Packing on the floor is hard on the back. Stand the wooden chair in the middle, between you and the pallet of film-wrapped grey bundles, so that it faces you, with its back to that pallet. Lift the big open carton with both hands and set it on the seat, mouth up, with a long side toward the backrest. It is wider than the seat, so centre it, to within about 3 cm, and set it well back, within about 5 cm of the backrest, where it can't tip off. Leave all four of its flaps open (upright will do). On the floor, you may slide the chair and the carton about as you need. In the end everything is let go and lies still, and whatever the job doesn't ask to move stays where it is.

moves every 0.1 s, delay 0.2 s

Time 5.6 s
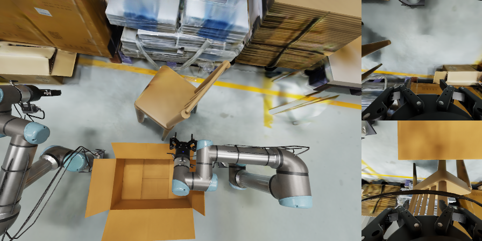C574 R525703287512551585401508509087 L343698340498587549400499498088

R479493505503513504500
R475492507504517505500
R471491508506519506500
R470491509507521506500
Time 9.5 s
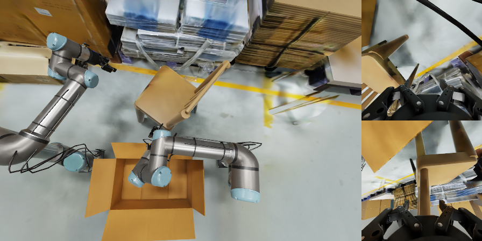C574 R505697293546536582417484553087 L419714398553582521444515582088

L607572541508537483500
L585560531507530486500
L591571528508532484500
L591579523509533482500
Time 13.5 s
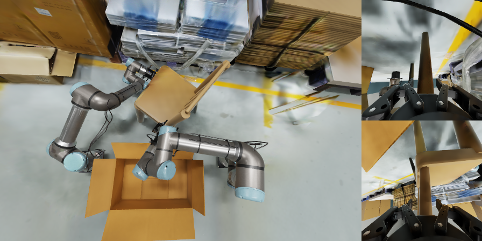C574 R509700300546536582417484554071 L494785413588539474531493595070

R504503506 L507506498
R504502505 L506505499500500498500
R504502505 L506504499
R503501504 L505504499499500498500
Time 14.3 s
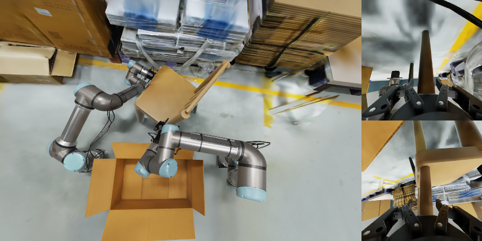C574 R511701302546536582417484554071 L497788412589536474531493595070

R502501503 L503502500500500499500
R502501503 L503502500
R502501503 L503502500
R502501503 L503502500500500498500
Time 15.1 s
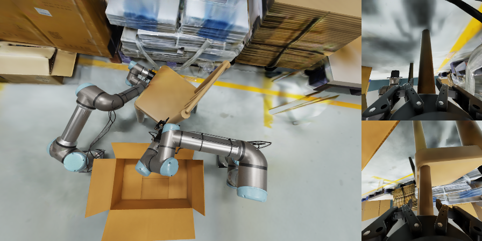C574 R511702303546536582417484554071 L498789412590535474531493595070

R502500502 L503501500
L502501500
hold
hold
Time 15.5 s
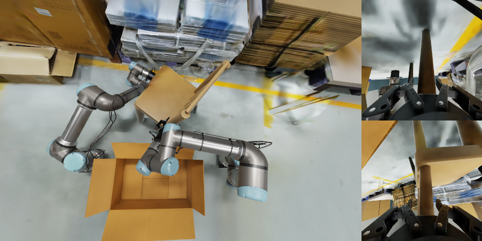C574 R512702304546536582417484554071 L499790412590534474531492595070

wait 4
R500500500500500500460 L500500500500500500460
R500501500500500500460 L500500500500500500460
R500501500500500500460 L501500500500500500460
hold
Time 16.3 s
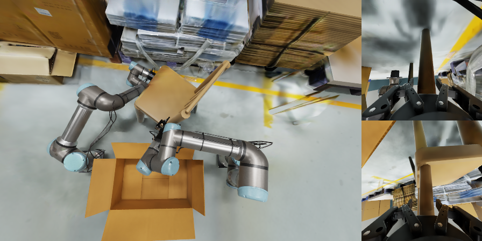C574 R512702304546536582417484554071 L499790412590534474531492595070

R500500500500500500460 L501500500500500500460
R501501500499500499460 L500500500500500500460
R501501500499500499460 L500500499500500500460
R501501500499500499460 L500500499500500500460
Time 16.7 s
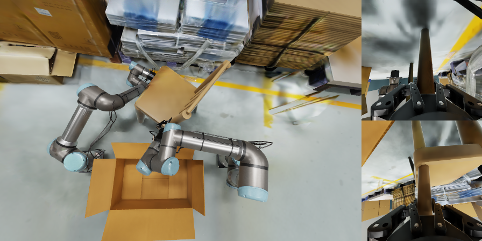C574 R512702304545535582417483553042 L499790412590534474531492595047

R501498500500500500460 L500498499
R501496500 L500495499
R501491500 L500491499
R501487500 L500486500
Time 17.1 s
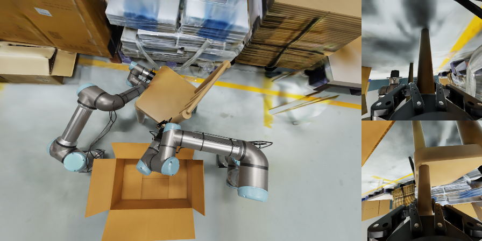C574 R512702304545536582417484553042 L499790412590534474531492595047

R505484501500498500490 L495483500500498500490
R509483501500495500490 L489481500500495499490
R509486501500495500490 L489484500500495499490
R512491503500493500490 L485488500501493499490
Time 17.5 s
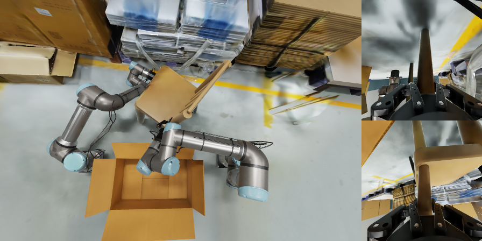C574 R513699304545536582416484552042 L498788411590534475529493595047

R515494503500491500490 L482491500501491499490
R518496504501490500490 L479493499501490500490
R518497504501490500490 L479493499501490500490
R519497505501489501490 L478494498501489500490
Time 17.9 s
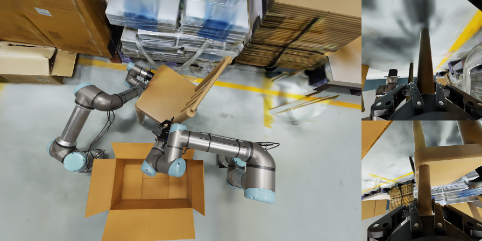C574 R516698305539536585413485547042 L495786411592534481523493597047

R520497506501488501490 L477494497500489499490
R520497507501488501490 L477494497500488499490
R519497506501489500490 L479494497500489499490
R519497507501489500490 L479494496501489499490
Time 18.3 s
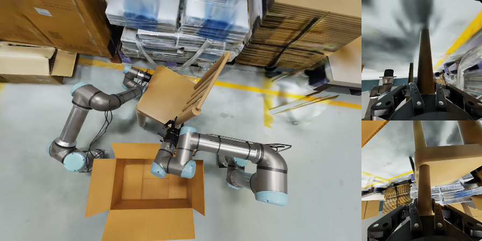C574 R521698306531536588409484538042 L489786410593535490514493599047

R519497507501489500490 L478494495501489499490
R520497508501488500490 L477495494501488499490
R519497508501489500490 L479495494501489500490
R519497509501489501490 L479494493501489500490
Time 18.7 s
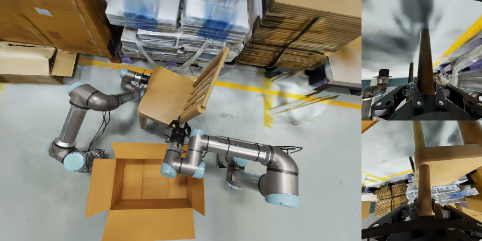C574 R525698308522536591406484529042 L484786408594534498504493600047

R519496510501489501490 L479494493501489500490
R520496510501488501490 L478494492501488499490
R518497509501489501490 L480494492501489499490
R518497510501489501490 L481494491501489499490
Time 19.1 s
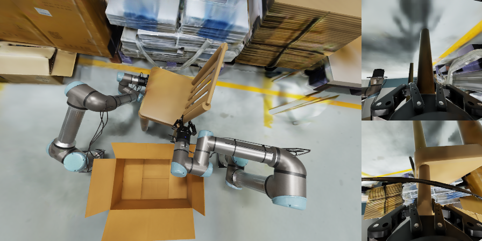C574 R529698310515536592404484522042 L480786406594535506496493600047

R519497510501489500490 L481495490501489499490
R519497511501489500490 L480495490500489499490
R518497511501490500490 L482495490500490500490
R518497511501489500490 L482495489500489500490
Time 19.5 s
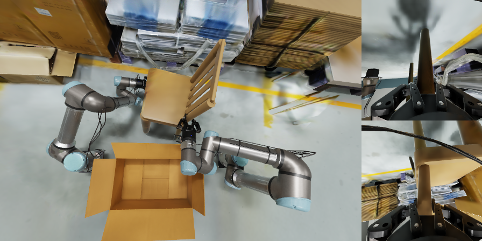C574 R534698313505536593402484511042 L475786404592534516485493599047

R517497512500489501490 L481495488501489500490
R518497513500488501490 L481495488501488500490
R516497512500489501490 L482495489501489499490
R516497513501489501490 L483495488501489499490
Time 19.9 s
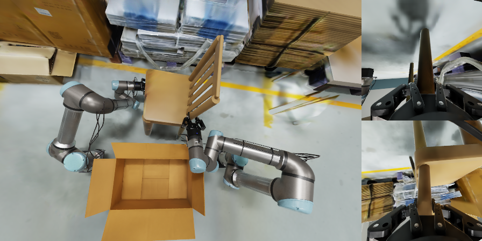C574 R538698316497536593401484503042 L471786401591535523478493597047

R516496513501489501490 L483495487501489499490
R516496514501489501490 L483495486501488499490
R515496513501490501490 L484495486501489500490
R514496514501489501490 L484495486501489500490
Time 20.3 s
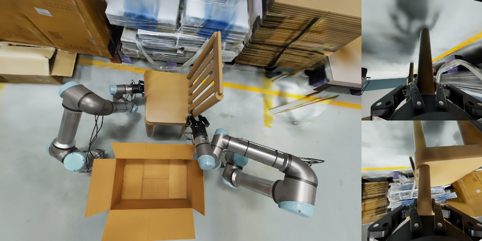C574 R541698319488537592401484494042 L467786398588535532469493595047

R514497515501489501490 L484496485501489500490
R515497515501488501490 L484496484501489500490
R513497514501489500490 L485496485501490499490
R513497515501489500490 L486495484501489499490
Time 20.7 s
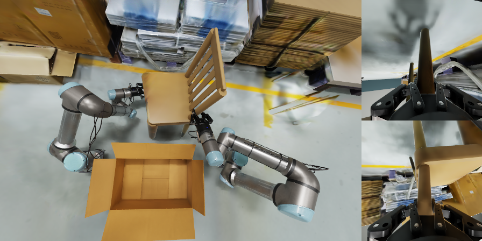C574 R545698323480536591402484485042 L463786394585535540460492591047

R513496515501489500490 L486496484500489499490
R513497516501489501490 L486496483500488499490
R512497515501489501490 L487496484500489499490
R511497515501490501490 L487495484500489499490
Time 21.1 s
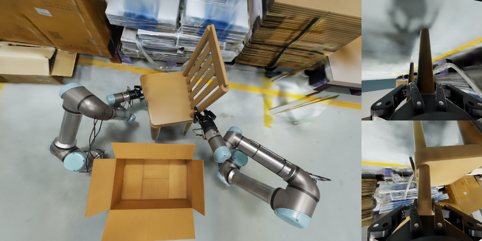C574 R548698327470537588405484474042 L459786389580535549451492587047

R510496515501490501490 L488495485501490500490
R509496514501491501490 L489495485501490500490
R509496514501491501490 L490495486501491500490
R508497512501492500490 L491496487501492500490
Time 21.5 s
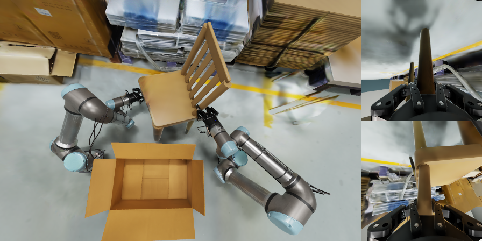C574 R550698330464536586407484467042 L457786386576535555444493582047

R507497510501494500490 L493496490501494499490
R506498509501494500490 L494497491501494499490
R505499508501495500490 L495499492500495499490
R505500508500495500490 L495500492500495500490
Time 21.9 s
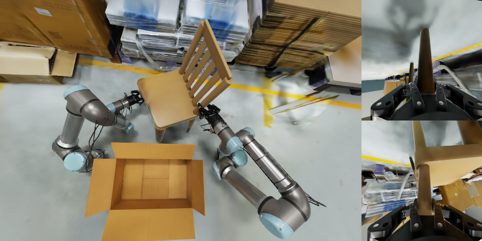C574 R552698333458536583409484461042 L455785382572534560438492578047

R504500507500495500490 L495500492500495500490
R504501507500496500490 L496501493500495500490
R503500506501496501490 L496500494501496500490
R503500506501497501490 L496500495501496500490
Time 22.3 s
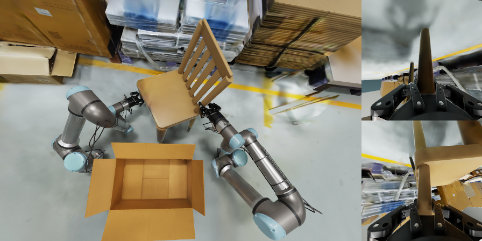C574 R553699335455536581411484458042 L454786380570535562436492576047

R503500505501497501490 L497500495501497499490
R502500504 L498501496
R501500503 L499502498
R500501501 L499502499
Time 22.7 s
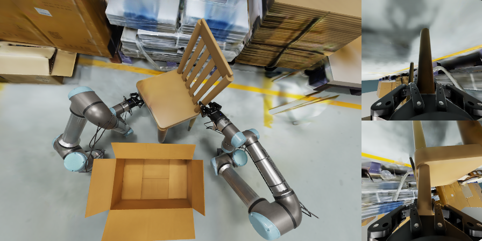C574 R554700336452536580412484455042 L453786379568534565433492574047

R500501501 L500503500
R500501500 L500503500
R500501500 L500503500
R500501500 L500503500
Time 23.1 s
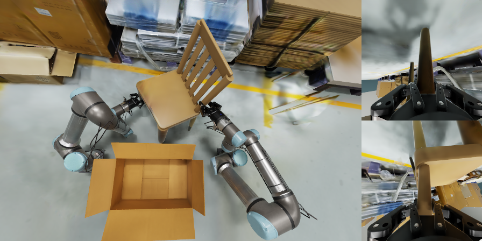C574 R554701337452536580412484455042 L453787379568534565433492574047

L500502501
R500500500 L500502501
R500500501 L500502501
R500501501 L500502501
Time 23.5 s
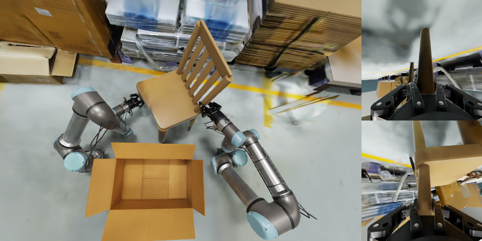C574 R554701337452536580412484455042 L453788379568534565433492574047

L500502501
R500501500 L500502501
R500502500 L500503501
L500503501
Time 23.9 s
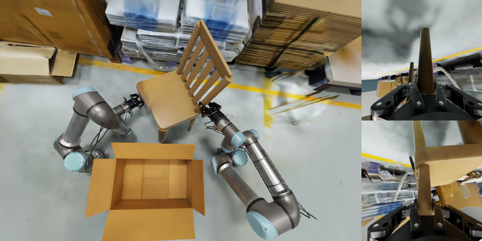C574 R554701337451535580413484454042 L453789379568533565433492574047

L499503500
L499502500
L499502500
L499502500
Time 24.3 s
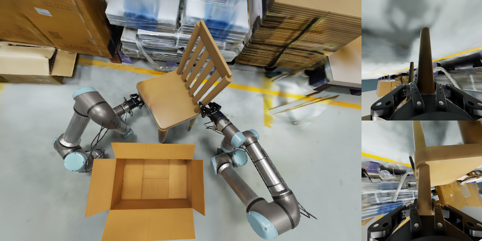C574 R554701337451535580413484454042 L454789379568533565433492574047

L499502500
L499502500
L499502500
L499502500
L499502500
L499502500
L499502500
L499502500
L499502500499500501533
L499502500499500501533
L499502500499500501533
L499502500499500501533
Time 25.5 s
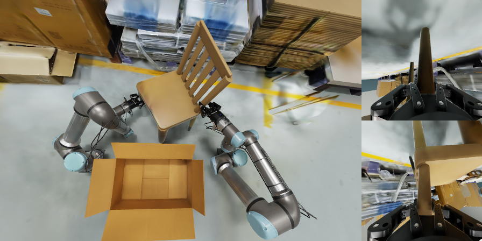C574 R554701336451535580413484454042 L454789379568533565433492574047

L499502500499502501533
L500500500500504500518
L500499498499510500500
L500498497499514500500
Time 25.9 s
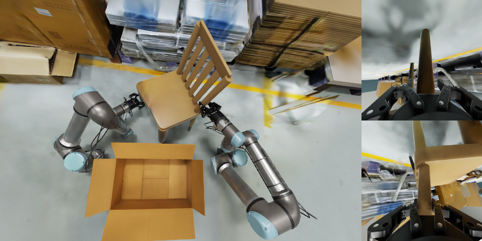C574 R554701336451535580413484454042 L453790378569534564434493575080

L500498495499520500500
L500498494498525501500
L500498494498528501500
L500498494498530501500
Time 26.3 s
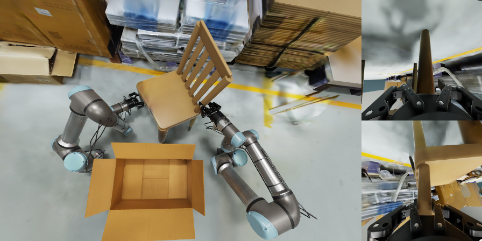C574 R554701336451535580413484454042 L454790377578536552447493584080

L500498494498531500500
L500498494497532500500
L500497495497532500500
L499497495497532500500
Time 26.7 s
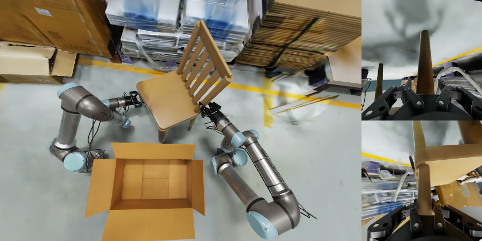C574 R554701336451535580413484454042 L454790376587537533467495594080

L499497495497532500500
L499497495497532500500
L499497495497531500500
L499497496497531499500
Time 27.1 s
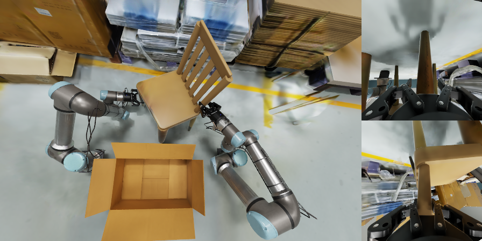C574 R554701336451535580413484454042 L454790374592539507494498600080

L499497496497531499500
L499497496497532499500
L499497496498532499500
L499497495498531499500
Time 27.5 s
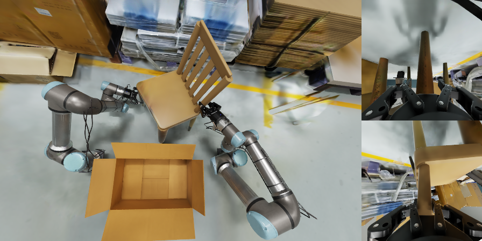C574 R554701336451535580413484454042 L454790373589539478523501597080

L499496495498524499500
L499497494498525500500
L499497494498526500500
L499497495498521500500
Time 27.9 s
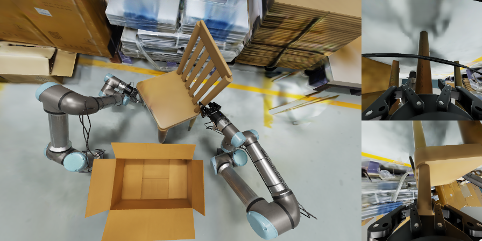C574 R554701336451535580413484454042 L454790372584538461542502591080

L499497494498523500500
L498499493498524500500
L498500494498520500500
L498500494498519500500
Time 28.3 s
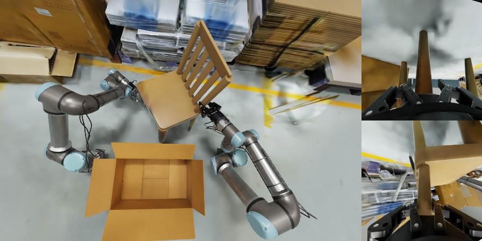C574 R554701336451535580413484454042 L453790371573538443560504580080

L498500495498517500500
L499501496499513500500
L500501497499509500500
L500501498500505500500
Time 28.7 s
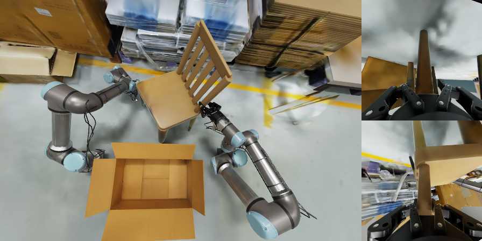C574 R554701336451535580413484454042 L453789370565537434570505571080

L500502499
L500502499
L500502499
hold
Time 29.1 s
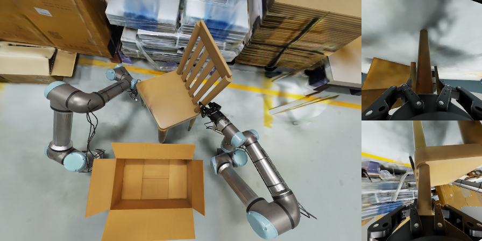C574 R554701336451535580413484454042 L453789370563536431573505568080

hold
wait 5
L500500500499500500460
L500500500499500500460
L501500499499500500460
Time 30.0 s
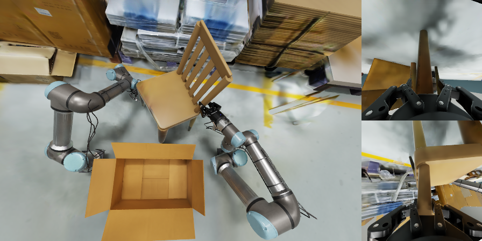C574 R554701336451535580413484454042 L453790370562537431573505568080

hold
L501500500500500500460
L501500500500500500460
L501500500501500500460
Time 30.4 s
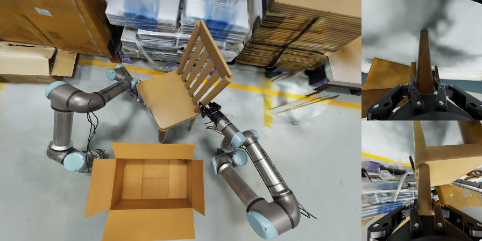C574 R554701337451535580413484454042 L453790370562536430573505568045

L501500500501500500460
L501500500501500500460
hold
hold
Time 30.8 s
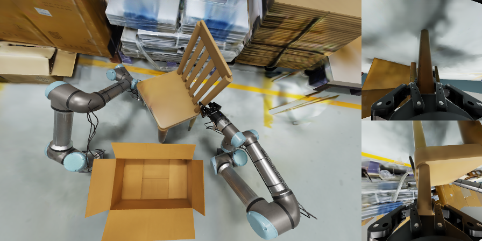C574 R554701337452535580413484454042 L453790370562536431573505568046

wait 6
R500499501 L499496499
R500496501 L499494499
R500492501 L499489499
R500488500 L499485499
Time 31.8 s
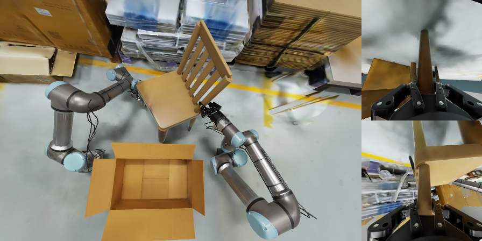C574 R554701337452535580413484454042 L453790370562537431573505568045

R501485506500498500490 L499483498500498500490
R502485511500496500490 L498483496500496500490
R503487515500494500490 L498485495500494500490
R504490518500493500490 L497488494500492500490
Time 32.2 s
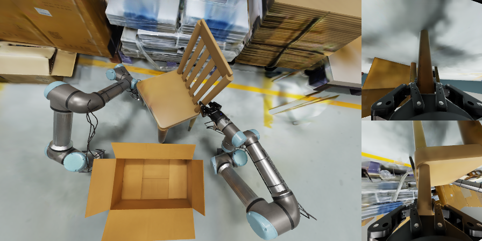C574 R554699337451536580413484454042 L453788369562537431573505568045

R504493520500492500490 L497491493500491499490
R504495521500491500490 L497493492500491499490
R504496523501491500490 L497494492500491499490
R504497523501490500490 L497495492500491499490
